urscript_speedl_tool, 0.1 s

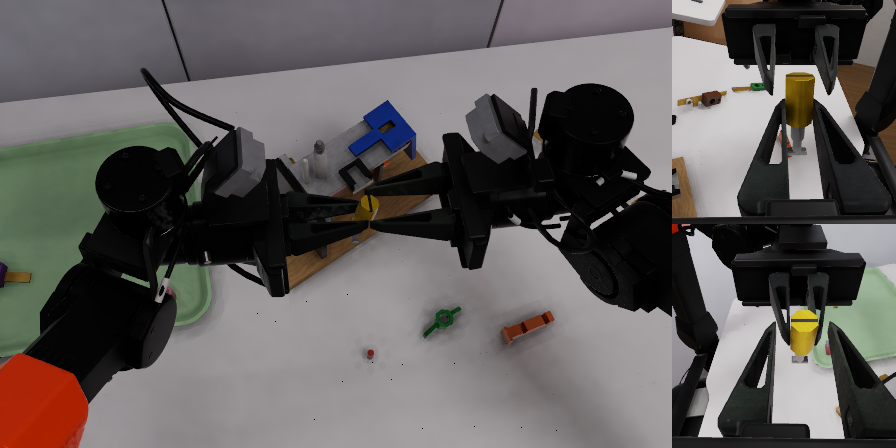R 40 635 257, -99 0 -11, -11 23 97, 31. L 14 646 252, 99 1 12, 12 -22 -97, 15. Camera 912, 0 93 36, 100 0 0

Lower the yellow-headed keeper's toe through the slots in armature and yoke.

speedl(in_tool([-0.002, -0.001, 0.008, 0.00, 0.00, 0.00]), a=5) # right
rq_move(172) # right
speedl(in_tool([0.000, 0.000, 0.000, 0.00, 0.00, 0.00]), a=5) # left
rq_move(255) # left
